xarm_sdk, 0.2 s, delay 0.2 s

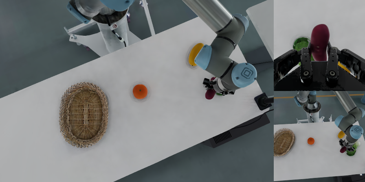R 461 542 105, 0 1 -100, -29 -96 -1, 39. Camera 633 205 1073, -15 -1 -99, -6 100 0
arm.set_servo_cartesian([460.9, 541.7, 104.9, -179.6, 0.1, -16.9])
arm.set_gripper_position(376)

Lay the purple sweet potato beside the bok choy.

arm.set_servo_cartesian([499.5, 660.9, 87.8, -179.8, 0.1, -16.9])
arm.set_gripper_position(0)
